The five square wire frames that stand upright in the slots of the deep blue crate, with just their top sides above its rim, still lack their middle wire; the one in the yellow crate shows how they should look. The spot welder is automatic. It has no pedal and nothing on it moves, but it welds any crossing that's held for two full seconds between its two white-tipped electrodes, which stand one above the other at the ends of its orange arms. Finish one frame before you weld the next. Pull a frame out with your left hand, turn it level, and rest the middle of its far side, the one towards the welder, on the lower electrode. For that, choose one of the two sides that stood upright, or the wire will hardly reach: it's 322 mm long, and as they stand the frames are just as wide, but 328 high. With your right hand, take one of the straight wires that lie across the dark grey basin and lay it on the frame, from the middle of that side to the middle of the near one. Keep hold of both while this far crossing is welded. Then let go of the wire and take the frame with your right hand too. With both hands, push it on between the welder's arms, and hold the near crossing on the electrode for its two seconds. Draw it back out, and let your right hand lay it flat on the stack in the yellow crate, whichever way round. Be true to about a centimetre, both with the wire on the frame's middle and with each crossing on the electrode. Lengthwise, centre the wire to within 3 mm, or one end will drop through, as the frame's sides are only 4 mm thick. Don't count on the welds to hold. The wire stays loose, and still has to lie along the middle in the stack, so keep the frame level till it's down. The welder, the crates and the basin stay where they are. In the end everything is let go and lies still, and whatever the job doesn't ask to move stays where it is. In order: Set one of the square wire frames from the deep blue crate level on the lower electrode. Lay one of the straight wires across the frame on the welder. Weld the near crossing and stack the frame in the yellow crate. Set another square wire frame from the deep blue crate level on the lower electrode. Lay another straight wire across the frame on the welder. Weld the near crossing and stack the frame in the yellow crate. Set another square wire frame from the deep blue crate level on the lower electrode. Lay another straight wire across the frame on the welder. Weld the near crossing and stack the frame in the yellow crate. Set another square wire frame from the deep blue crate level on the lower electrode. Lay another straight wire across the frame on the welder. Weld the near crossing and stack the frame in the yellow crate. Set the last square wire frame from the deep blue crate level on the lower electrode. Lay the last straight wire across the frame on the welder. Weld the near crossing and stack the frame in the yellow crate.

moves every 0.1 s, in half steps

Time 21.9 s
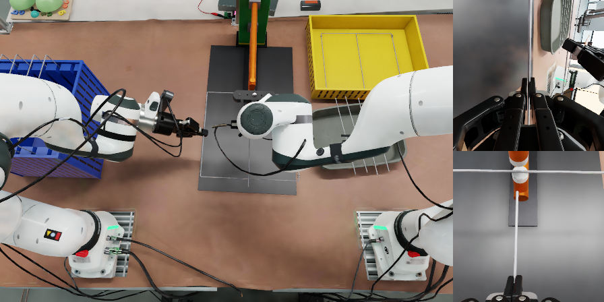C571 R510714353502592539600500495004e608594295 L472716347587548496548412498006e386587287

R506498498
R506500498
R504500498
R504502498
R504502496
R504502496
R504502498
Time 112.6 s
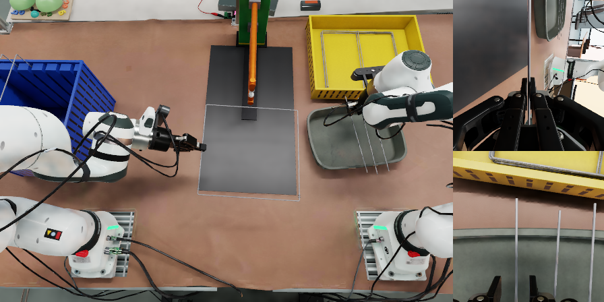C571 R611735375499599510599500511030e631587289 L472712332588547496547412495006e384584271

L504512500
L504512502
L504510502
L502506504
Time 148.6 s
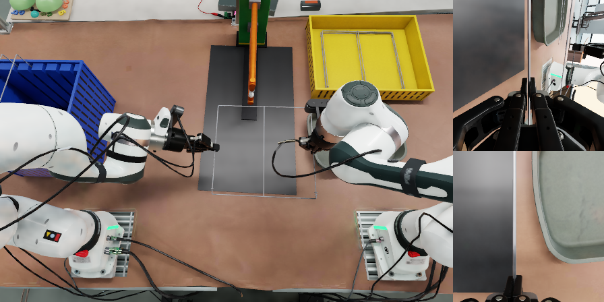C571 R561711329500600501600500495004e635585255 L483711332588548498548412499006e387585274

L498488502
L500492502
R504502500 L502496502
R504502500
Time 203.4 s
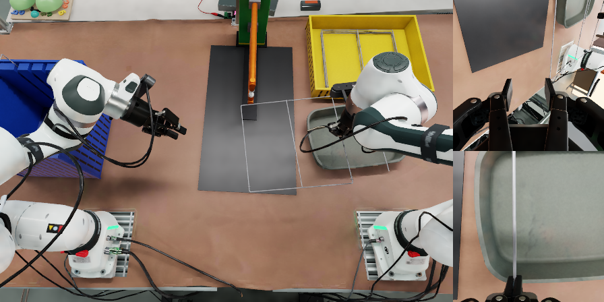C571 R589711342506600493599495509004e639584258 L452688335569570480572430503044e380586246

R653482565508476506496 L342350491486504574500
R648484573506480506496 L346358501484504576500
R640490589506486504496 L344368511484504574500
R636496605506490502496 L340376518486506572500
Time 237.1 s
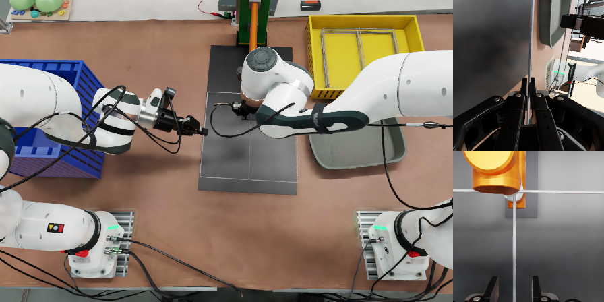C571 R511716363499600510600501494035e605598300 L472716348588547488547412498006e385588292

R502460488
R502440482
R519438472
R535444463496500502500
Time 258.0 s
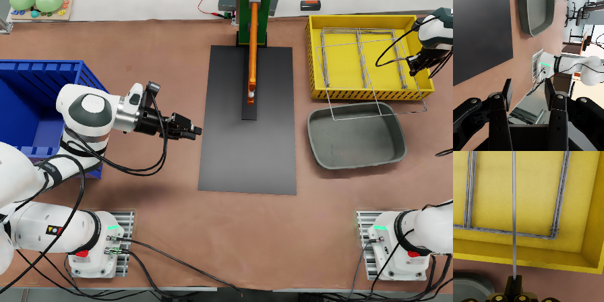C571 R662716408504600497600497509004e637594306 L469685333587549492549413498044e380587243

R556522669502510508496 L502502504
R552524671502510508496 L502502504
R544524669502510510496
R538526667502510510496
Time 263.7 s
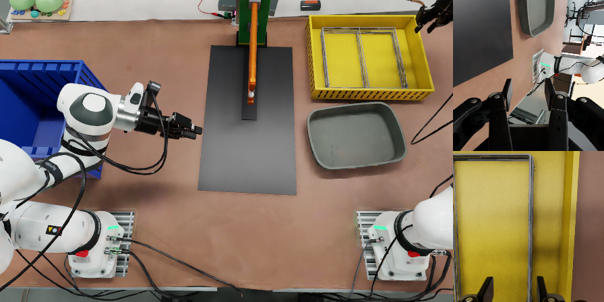C571 R675710448495600498600505497045e646622336 L470685334587549492549413498044e380586244

R518450504498500490500
R520480504498502490500
R522496504496502490500
R522504504496502490500
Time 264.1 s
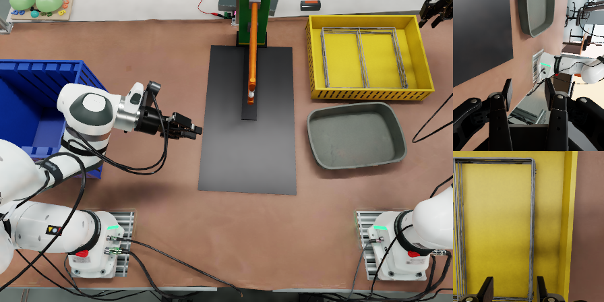C571 R674703448495600498600505498045e646621335 L470685334587549492549413498044e380586244

R524504507498502490500
R524504509498502488500
R524504509498502488500
R518504510500502492500
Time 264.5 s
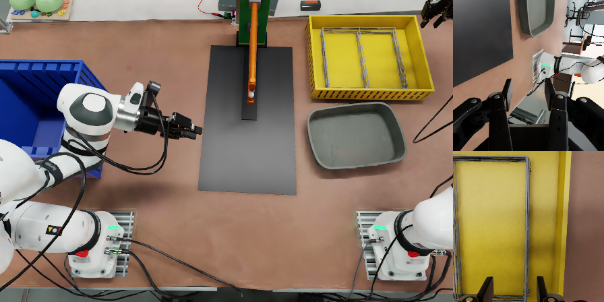C571 R676703448498600497600502498045e646621335 L470685334587549492549413498044e380586244

R512506510
R506506508
R504504506
R502502504
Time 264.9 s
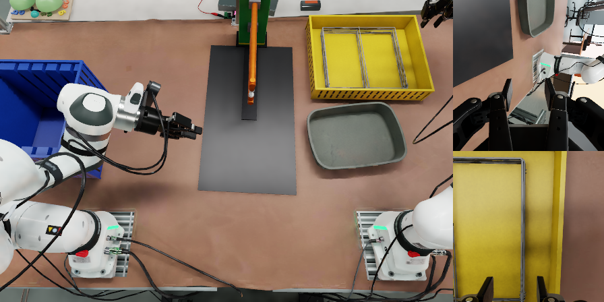C571 R677704449500600497600500497045e646622336 L470685334587549492549413498044e380586244

R502498500
hold
hold
hold
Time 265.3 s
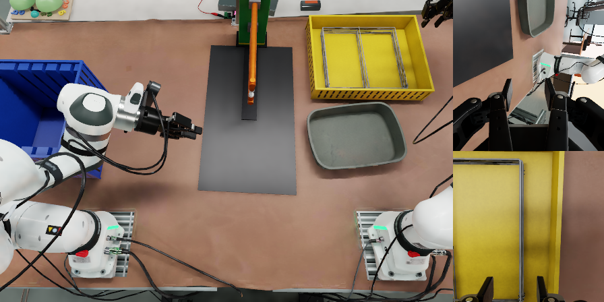C571 R678703449500600498600500497045e646623336 L470685334587549492549413498044e380586244

R496498498
R496498498
R496498498
R496498498
R496498498
R496498498
R496498498
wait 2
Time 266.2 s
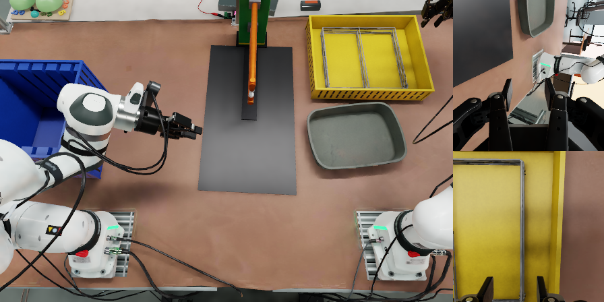C571 R678703449500600498600500497045e646623336 L470685334587549492549413498044e380586244

hold
hold
R500502496
R500502496
R500502496
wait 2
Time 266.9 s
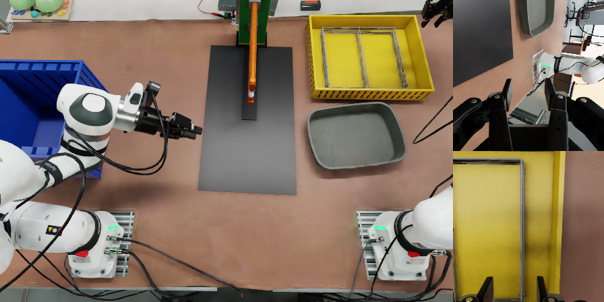C571 R678703449499600498600501497045e646622336 L470685334587549492549413498044e380586244

hold
hold
hold
hold
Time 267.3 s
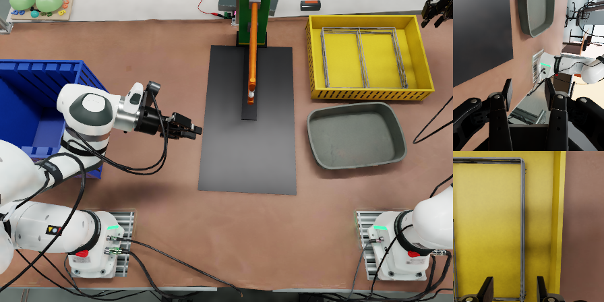C571 R677703448499600497600501497045e646622335 L470685334587549492549413498044e380586244

hold
hold
hold
hold
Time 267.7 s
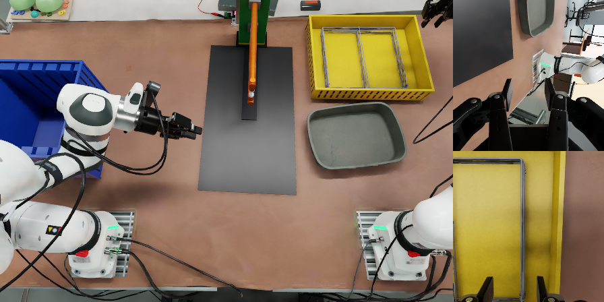C571 R677703448499600498600501497045e646622335 L470685334587549492549413498044e380586244

done
